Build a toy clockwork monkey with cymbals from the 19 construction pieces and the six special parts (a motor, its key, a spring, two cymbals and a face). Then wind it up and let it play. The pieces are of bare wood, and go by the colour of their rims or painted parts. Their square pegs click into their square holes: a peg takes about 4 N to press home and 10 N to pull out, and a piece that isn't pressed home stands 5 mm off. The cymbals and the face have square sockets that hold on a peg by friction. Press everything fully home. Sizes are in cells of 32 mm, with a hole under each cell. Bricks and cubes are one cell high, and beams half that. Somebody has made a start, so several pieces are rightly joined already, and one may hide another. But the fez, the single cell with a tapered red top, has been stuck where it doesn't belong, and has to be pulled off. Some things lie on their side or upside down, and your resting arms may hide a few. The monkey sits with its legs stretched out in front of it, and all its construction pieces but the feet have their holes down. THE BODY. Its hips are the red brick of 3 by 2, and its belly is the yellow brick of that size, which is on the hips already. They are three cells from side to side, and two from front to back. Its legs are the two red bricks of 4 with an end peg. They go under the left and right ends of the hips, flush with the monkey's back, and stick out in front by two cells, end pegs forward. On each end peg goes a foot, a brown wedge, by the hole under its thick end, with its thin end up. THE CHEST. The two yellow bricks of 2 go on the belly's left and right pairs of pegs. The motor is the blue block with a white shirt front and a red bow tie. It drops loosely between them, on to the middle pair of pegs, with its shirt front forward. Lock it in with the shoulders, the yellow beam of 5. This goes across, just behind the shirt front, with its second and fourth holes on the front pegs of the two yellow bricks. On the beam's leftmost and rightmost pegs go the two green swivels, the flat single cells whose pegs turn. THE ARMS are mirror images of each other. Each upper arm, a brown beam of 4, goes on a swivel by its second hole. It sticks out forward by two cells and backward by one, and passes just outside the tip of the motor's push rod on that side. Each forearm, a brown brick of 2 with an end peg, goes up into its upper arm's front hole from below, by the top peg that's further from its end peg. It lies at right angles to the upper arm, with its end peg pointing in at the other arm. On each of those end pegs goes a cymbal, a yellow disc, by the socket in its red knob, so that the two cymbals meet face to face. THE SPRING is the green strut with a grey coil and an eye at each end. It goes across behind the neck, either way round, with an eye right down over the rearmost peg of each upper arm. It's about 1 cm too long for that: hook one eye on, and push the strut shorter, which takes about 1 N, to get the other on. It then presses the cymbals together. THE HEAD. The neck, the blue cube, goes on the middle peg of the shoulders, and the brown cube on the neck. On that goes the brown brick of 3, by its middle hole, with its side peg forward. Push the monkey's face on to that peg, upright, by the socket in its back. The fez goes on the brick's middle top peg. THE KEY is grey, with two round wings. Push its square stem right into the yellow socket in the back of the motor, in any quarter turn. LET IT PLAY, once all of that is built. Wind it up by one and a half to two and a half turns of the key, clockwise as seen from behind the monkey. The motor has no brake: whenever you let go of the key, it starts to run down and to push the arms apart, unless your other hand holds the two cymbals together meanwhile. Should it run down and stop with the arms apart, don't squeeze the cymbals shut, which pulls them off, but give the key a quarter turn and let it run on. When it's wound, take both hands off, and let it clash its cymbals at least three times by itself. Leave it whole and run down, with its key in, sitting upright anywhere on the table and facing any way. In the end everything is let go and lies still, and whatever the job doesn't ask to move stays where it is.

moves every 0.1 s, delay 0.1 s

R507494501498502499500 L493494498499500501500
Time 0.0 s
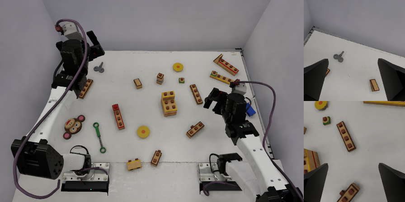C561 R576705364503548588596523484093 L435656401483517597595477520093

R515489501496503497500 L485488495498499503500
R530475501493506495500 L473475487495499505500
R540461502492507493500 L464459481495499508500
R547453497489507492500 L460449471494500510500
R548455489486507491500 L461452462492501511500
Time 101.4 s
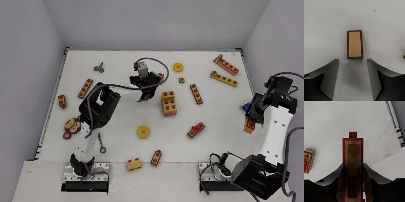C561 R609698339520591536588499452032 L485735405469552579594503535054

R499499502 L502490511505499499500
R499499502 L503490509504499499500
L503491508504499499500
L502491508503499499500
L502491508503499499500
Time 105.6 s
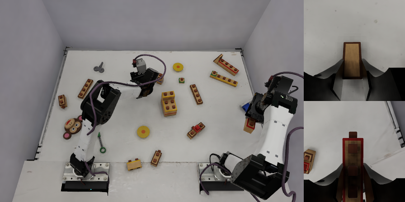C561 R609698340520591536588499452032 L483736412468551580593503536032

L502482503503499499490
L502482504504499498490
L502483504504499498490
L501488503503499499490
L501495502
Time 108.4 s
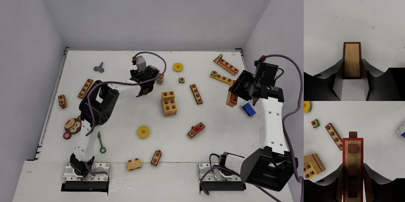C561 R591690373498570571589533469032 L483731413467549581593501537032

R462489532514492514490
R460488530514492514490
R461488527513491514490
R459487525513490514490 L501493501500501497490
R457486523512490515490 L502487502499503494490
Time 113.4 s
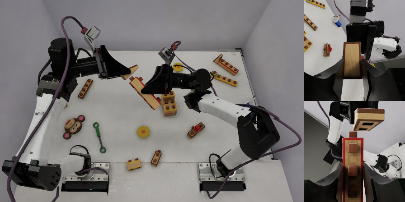C561 R493648342404474487471580553032 L482640355592515537533418452032

R499508497 L508491485506505498490
R500504499 L506489487506504498490
L504488489506503498490
L503488490505503498490
L502488490505504498490
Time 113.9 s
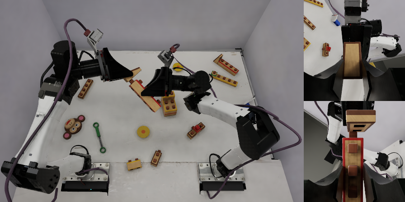C561 R493650341404475486471581551032 L483641354592515537532419452032

L502489490505504498490
L502489490505504498490
L502491491504504498490
L502494493502504499490
L501498497
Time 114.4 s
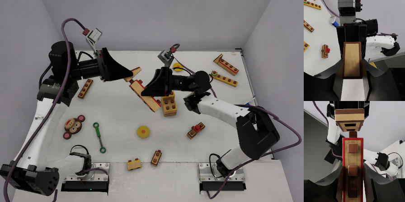C561 R493650341404475486471581551032 L484638352593511535530421447032

hold
hold
L500501502
L500501502
L500501502
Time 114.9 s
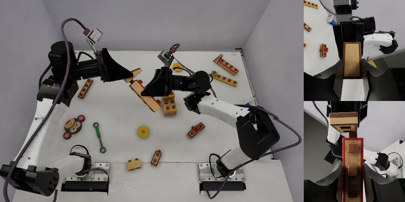C561 R493650341404475486471581551032 L484638351594511534529420447032

hold
hold
hold
hold
hold
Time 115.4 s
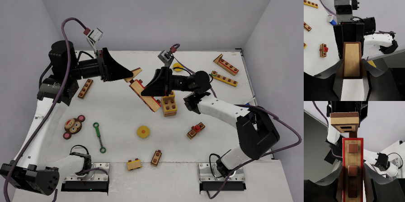C561 R493650341404475487471581551032 L484638352594511534529420447032

hold
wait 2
L498499502
L496498504
L494500504499499500490
L493503503498498499490
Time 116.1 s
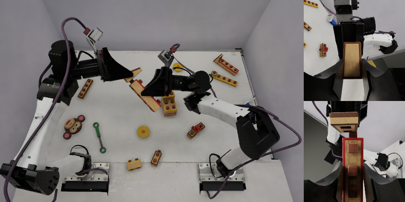C561 R493650341404475487471581551032 L484637352593512534529420447032

L493506502498498499490
L493507501497498498490
L495507499497499498490
L496506498
L498503498
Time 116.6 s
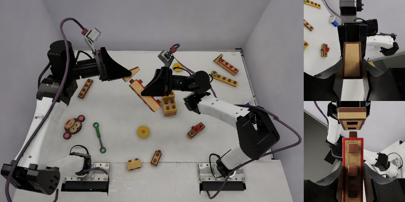C561 R493650341404475487471581551032 L482639353593512536530419450032

L498502498
L498501498
hold
hold
hold
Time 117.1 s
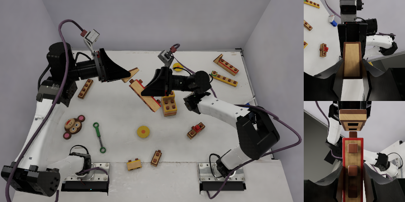C561 R493650341404475487471581551032 L482639352593511536529418450032

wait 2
L501501501
L502501501500501501490
L503502502
L504502502
L504502502
L503502503
L503502503
L503502503
L503502503
L502501503
L502500502
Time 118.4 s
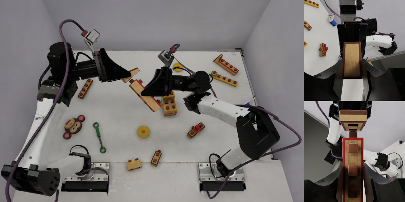C561 R493650341404475487471581551032 L482640353593511535528418451032

hold
L500498500
L499497500
L499497500
L499497500
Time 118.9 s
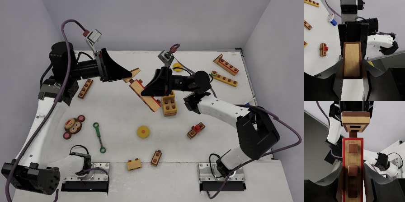C561 R493650341404475487471581551032 L483640353593511534528418450032

hold
hold
hold
hold
hold
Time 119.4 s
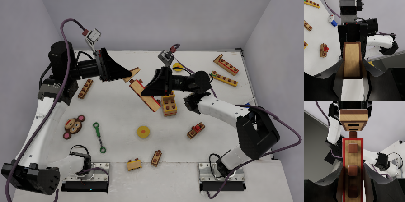C561 R493650341404475487471581551032 L483639353593511535529418450032

hold
L501501499
L502501498
L503502497
L504503496
L504503496
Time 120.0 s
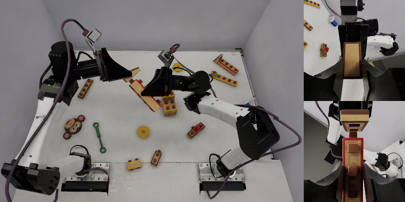C561 R493650341404475487471581551032 L483639353593512535529418450032

L503503496
L502504497
L501504498
L501505498
L501505498
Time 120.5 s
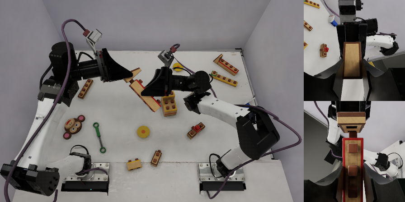C561 R493650341404475487471581551032 L484639352593512535529419449032

L501504499
L501503499
L501502499
hold
hold
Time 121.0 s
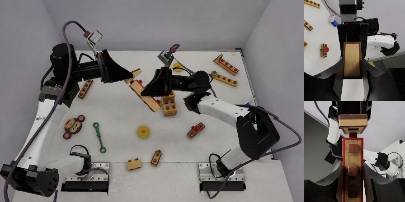C561 R493651341404475487472581551032 L484640352593512536529419450032

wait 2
L499500499
L498500498
L497500498
L496501497
L496501496
L496501495
L495501495
